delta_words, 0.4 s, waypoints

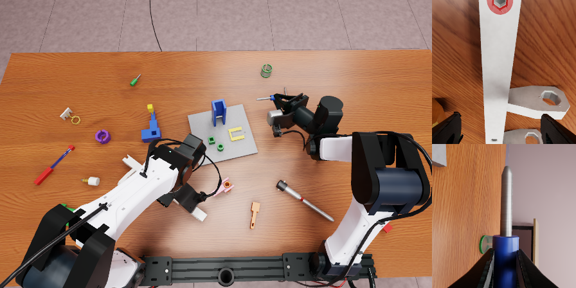R 200 692 437, -59 26 77, -3 -95 30, 16. L -139 727 157, -28 96 5, -54 -11 -83, 59. Camera 795, 1 93 38, 100 -1 0

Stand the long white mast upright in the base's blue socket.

R left 1 up 9 away 2 tipaway 1 close 16 L down 5 away 3 tipnear 1 cw 3 tipleft 1 close 1
